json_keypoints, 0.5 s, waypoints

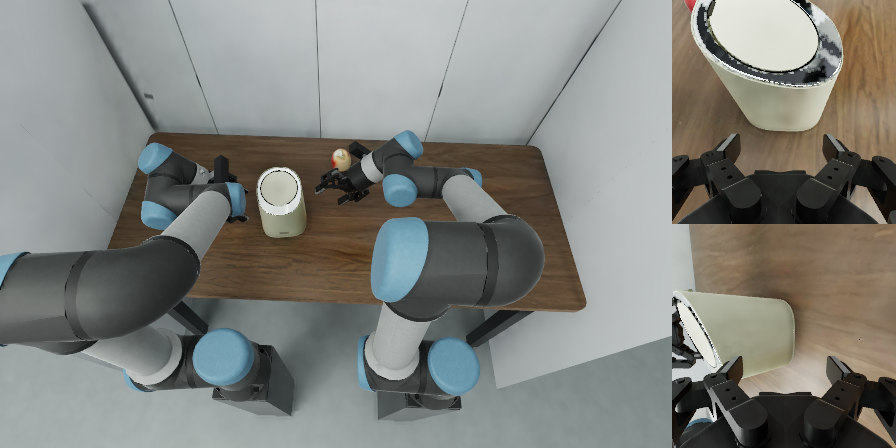R 461 42 101, -9 70 -71, 9 -70 -70, 85. L 426 283 92, 10 -56 -82, -98 -18 0, 85. Camera -151 9 1010, 50 1 -87, 4 -100 1
{"right": {"points": [471.4, -41.7, 186.3, 455.9, 79.0, 138.0, 465.3, 5.1, 64.1]}, "left": {"points": [414.1, 350.4, 190.2, 374.5, 273.4, 92.0, 477.8, 292.0, 91.8]}}

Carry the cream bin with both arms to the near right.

{"right": {"points": [467.4, -9.0, 159.6, 451.9, 111.7, 111.3, 460.9, 37.8, 37.5]}, "left": {"points": [418.0, 323.7, 164.3, 378.5, 246.5, 66.2, 481.8, 265.4, 65.9]}}
